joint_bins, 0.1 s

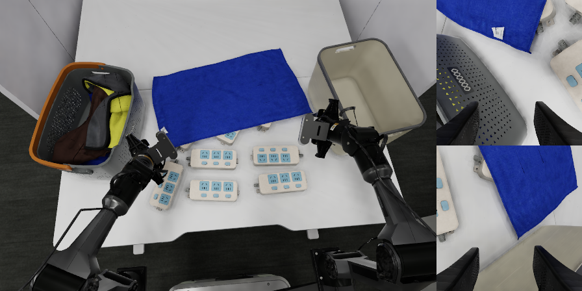R joints 0 86 -65 7 40 -79, 391 -286 221, 57 10 -82, 81 -25 53, 48. L joints -23 86 -58 27 41 20, 360 218 187, 55 9 -83, -74 -42 -53, 48. Camera 39 21 1004, 37 -2 -93, -9 -100 -2

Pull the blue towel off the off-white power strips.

128 136 124 128 126 121 121 127 135 126 131 127 129 120
